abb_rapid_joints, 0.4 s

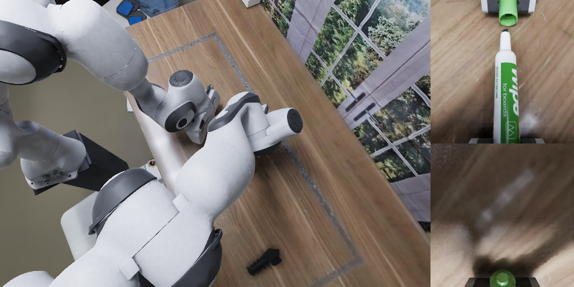R joints 9 52 9 -89 22 126 95, 605 3 17, -30 36 -88, -76 -65 -1, 15. L joints -5 35 -14 -130 -35 178 114, 529 95 15, 19 -22 -96, -76 -65 0, 17. Camera 379 -216 855, 14 27 -95, 87 -48 0
T_ROB_R: MoveAbsJ [9.3,51.9,9.4,-88.6,22.4,125.8,95.0], vmax, fine, tool0;
T_ROB_R: g_MoveTo 15.4;
T_ROB_L: MoveAbsJ [-4.7,34.7,-14.2,-130.1,-35.0,177.6,113.7], vmax, fine, tool0;
T_ROB_L: g_MoveTo 17.0;

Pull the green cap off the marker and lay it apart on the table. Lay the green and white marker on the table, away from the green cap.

T_ROB_R: MoveAbsJ [9.0,52.7,9.1,-86.9,22.0,124.6,94.9], vmax, fine, tool0;
T_ROB_R: g_MoveTo 7.4;
T_ROB_L: MoveAbsJ [-4.8,34.8,-14.2,-129.8,-35.0,177.5,113.7], vmax, fine, tool0;
T_ROB_L: g_MoveTo 9.4;
